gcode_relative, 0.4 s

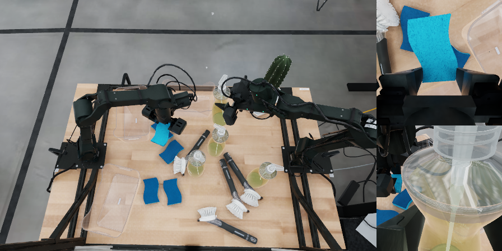R 166 -95 256, 38 80 -47, 89 -45 -5, 48. L 114 130 107, -4 2 -100, 48 88 0, 54. Camera -291 27 1039, 40 0 -92, 2 -100 1

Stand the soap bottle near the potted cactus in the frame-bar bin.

T1 G91 G1 X53.3 Y85.0 Z25.4 A1.1 B-1.2 C-1.0 S4.4
T2 G91 G1 X22.9 Y43.1 Z29.4 A0.9 B1.2 C9.7 S13.2
